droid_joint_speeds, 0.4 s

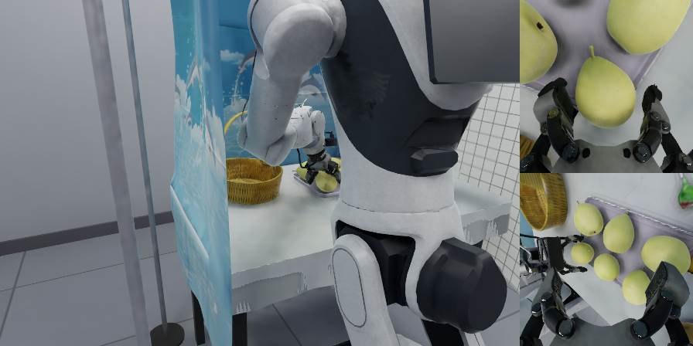R joints -21 -37 22 -65 15 -12 69, 500 -280 154, 13 59 -79, 28 -79 -54, 120. L joints 48 -97 -37 -63 57 -11 -63, 397 -136 38, 10 -46 -88, -84 -51 17, 96. Camera -563 546 507, 85 -38 -35, -41 -91 0

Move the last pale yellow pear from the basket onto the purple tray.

[0.00, 0.00, 0.00, 0.00, 0.00, 0.00, 0.00, 0.00, 0.00, 0.00, 0.00, -0.02, 0.00, 0.01, -0.01, 0.19]
